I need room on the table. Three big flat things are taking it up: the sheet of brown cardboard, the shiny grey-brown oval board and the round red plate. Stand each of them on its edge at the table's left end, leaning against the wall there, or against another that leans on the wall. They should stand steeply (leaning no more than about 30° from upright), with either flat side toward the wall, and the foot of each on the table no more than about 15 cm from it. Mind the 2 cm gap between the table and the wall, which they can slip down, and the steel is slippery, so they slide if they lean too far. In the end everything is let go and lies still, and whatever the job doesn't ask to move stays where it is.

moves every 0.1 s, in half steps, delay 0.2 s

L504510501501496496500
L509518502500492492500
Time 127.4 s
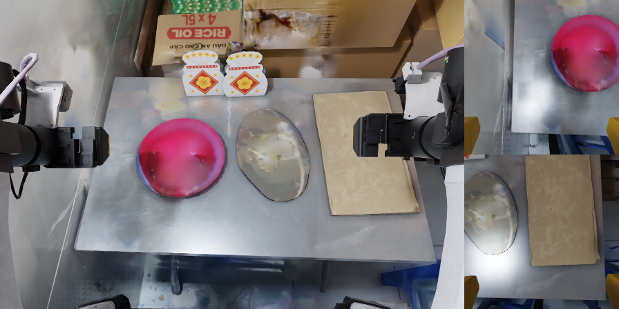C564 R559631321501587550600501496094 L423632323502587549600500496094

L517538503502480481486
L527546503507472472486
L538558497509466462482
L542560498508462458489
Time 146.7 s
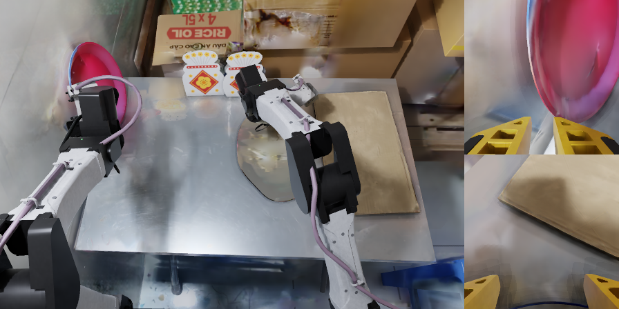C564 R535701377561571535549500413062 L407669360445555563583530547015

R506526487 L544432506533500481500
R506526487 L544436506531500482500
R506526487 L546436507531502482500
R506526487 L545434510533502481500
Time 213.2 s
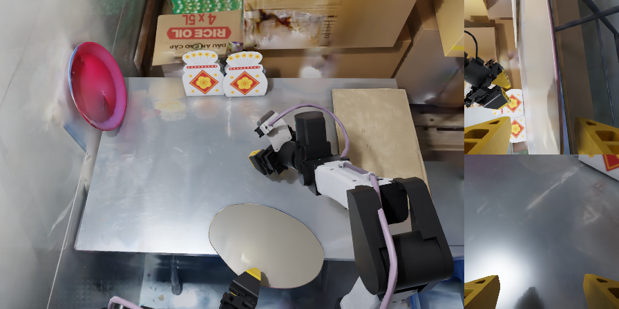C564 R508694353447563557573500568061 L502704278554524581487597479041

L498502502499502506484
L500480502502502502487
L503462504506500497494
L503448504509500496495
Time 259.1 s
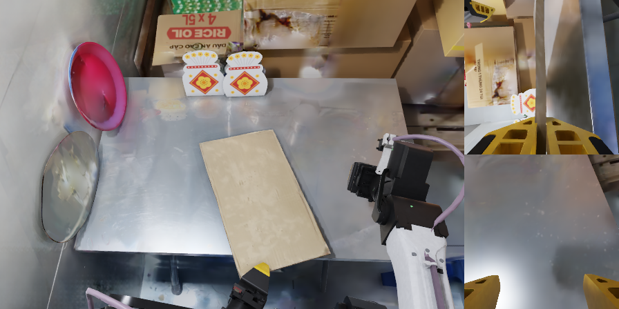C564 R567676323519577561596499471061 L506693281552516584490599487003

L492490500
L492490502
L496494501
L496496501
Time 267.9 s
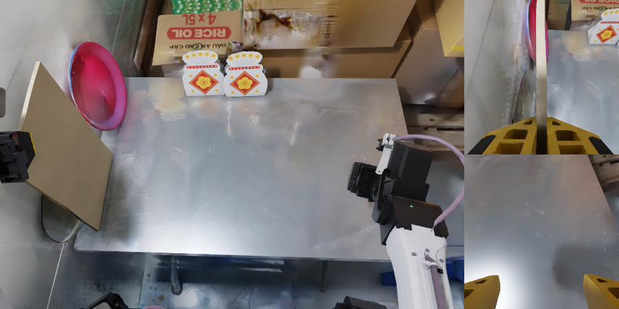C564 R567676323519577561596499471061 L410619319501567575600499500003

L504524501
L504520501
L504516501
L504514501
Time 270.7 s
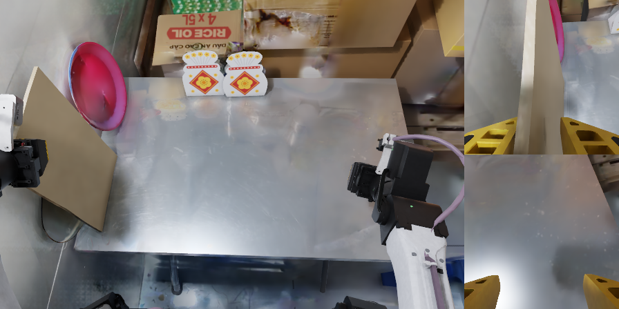C564 R567676323519577561596499471061 L407626321490567574599514501026

L471478487503486538500
L475478485504488530500
L479476484504488520500
L487476486505492515500
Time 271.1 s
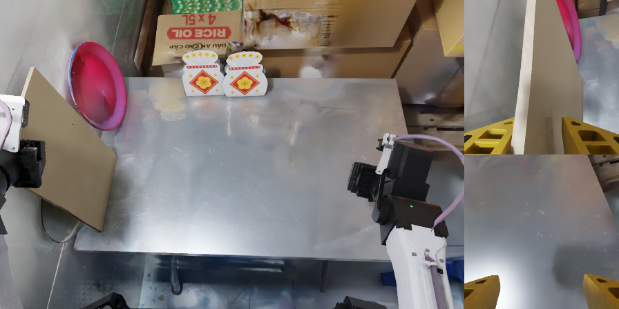C564 R567676323519577561596499471061 L404627321479565573596528503027

L489476488506494511500
L492474489506494511500
L494474489506494511500
L494476491506496509500
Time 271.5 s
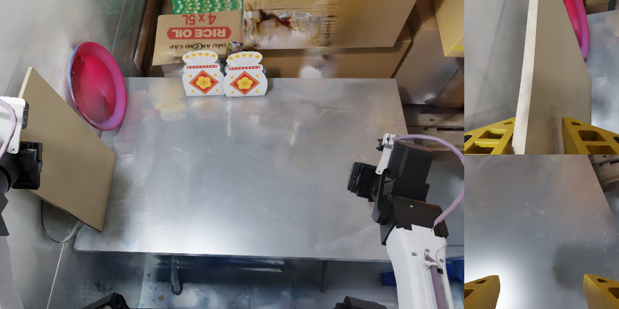C564 R567676323519577561596499471061 L403627321475564572595532504027

L497482494505496505500
L498488498
L498490500
L500492500
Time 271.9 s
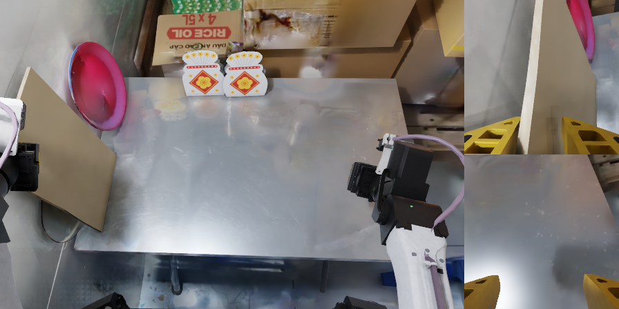C564 R567676323519577561596499471061 L402625319471562573593535507027

L502490502
L502492502
L502494502
L500498500
hold
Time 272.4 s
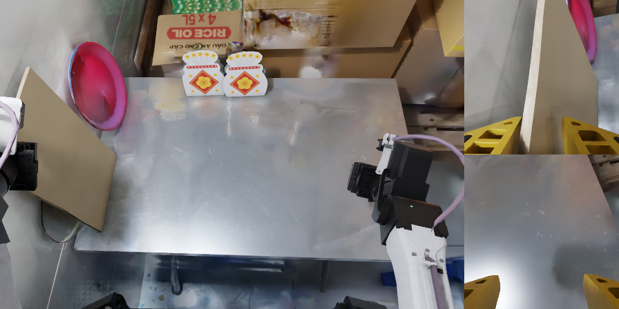C564 R567676323519577561596499471061 L402624320471562573593536507027

L500492498
L499488496
L498482492
L498484490
L498482492
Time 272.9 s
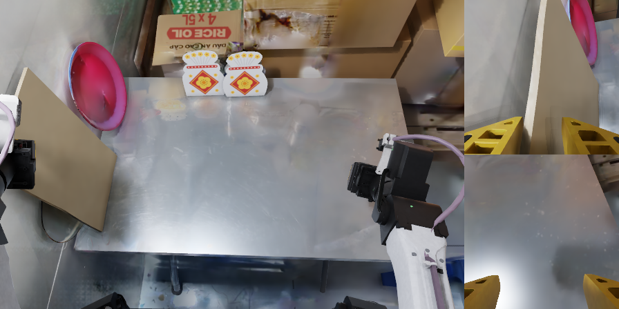C564 R567676323519577561596499471061 L402622319470560574593536508027

L497484493
L500484492
L509482492496502499500
L526476489
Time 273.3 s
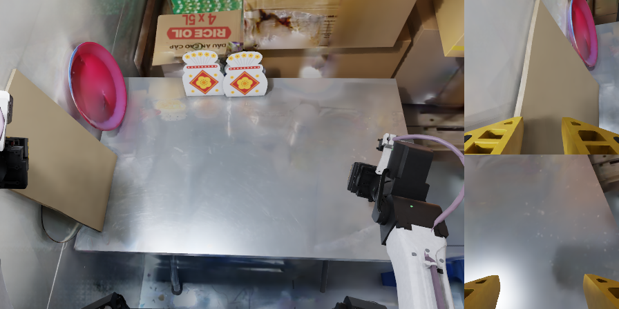C564 R567676323519577561596499471061 L402616317470559574593536509027

L542472486
L543480481
L532492477496494499500
L522504475494492499500
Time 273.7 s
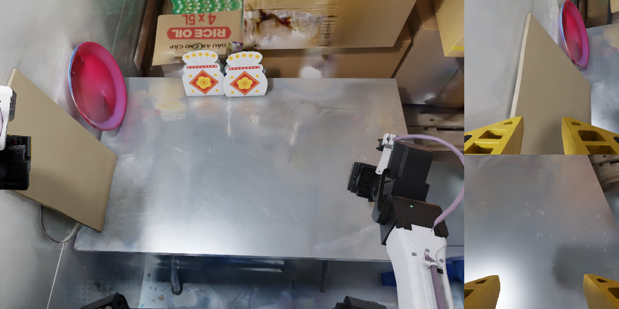C564 R567676323519577561596499471061 L409610315473559576593536505027

L516504477496492499500
L507500482500492500500
L503504483498492500500
L505508485496492501500
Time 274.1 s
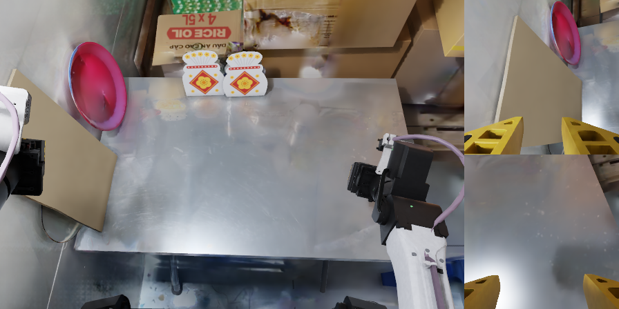C564 R567676323519577561596499471061 L414609312473561575593536504027

L507508484496494501500
L505506485498494500500
L505504483498494500500
L505506483498494500500
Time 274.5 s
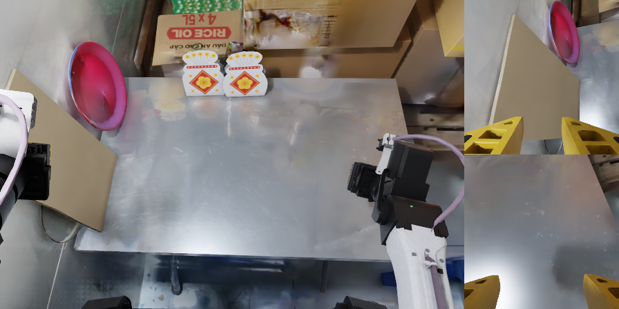C564 R567676323519577561596499471061 L417609310472560575593536505027

L502506489496494501500
L497508493496494501500
L493508497496496501500
L493510497
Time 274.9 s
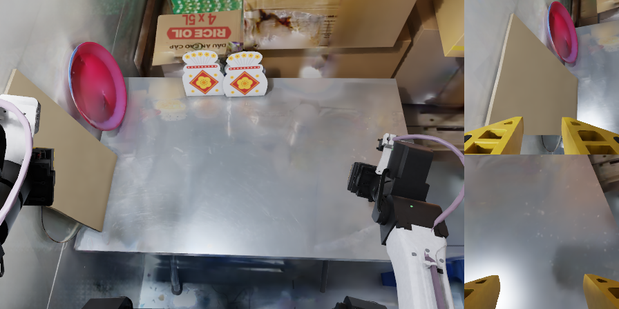C564 R567676323519577561596499471061 L419609308472560575593536506027

L496510499
L498510498
L498510498
L498508498
L498508500
L498506500
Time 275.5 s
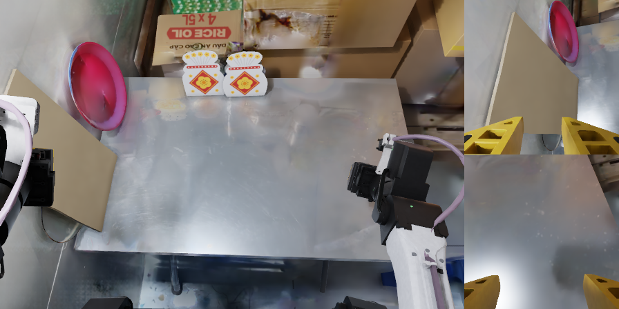C564 R567676323519577561596499471061 L418609308472560575593536507027

L498506500
L498506500
L498506500
L498506500
L498504500
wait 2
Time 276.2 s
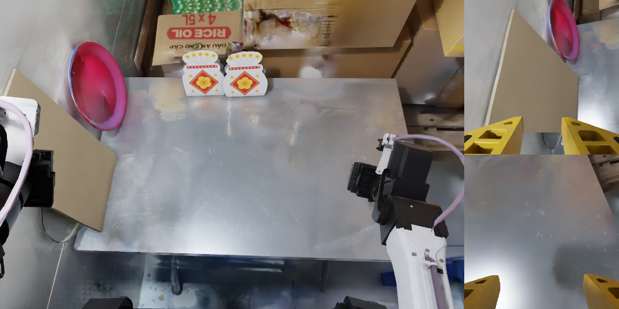C564 R567676323519577561596499471061 L418610308471561574593536507027

hold
hold
hold
hold
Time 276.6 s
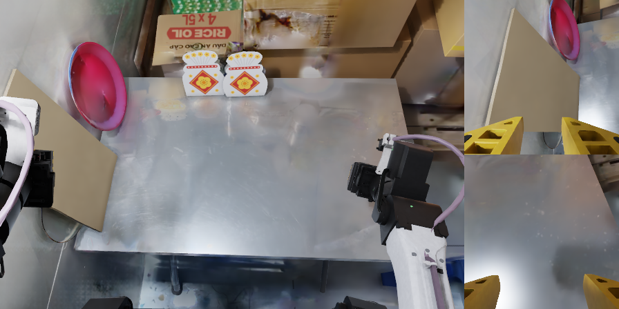C564 R567676323519577561596499471061 L418610308471561574593536507027

hold
hold
hold
hold
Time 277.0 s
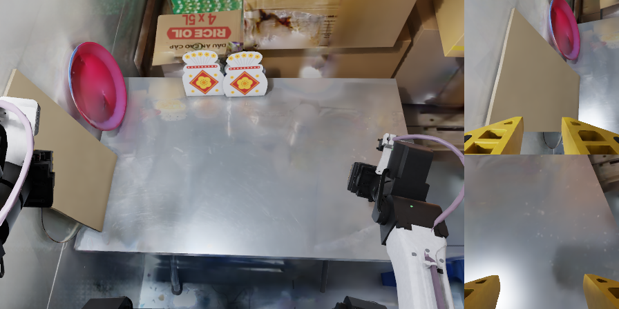C564 R567676323519577561596499471061 L418610308471561574593536507027

hold
hold
hold
hold
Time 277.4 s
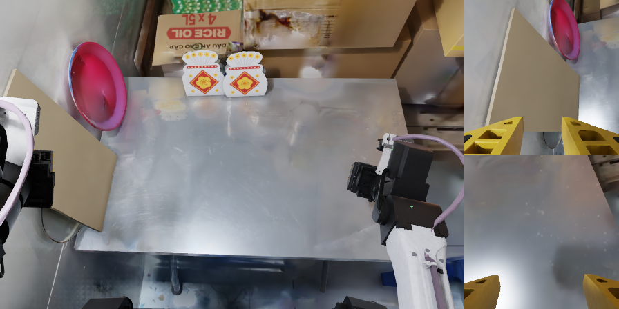C564 R567676323519577561596499471061 L418610308471561574593536507027

done
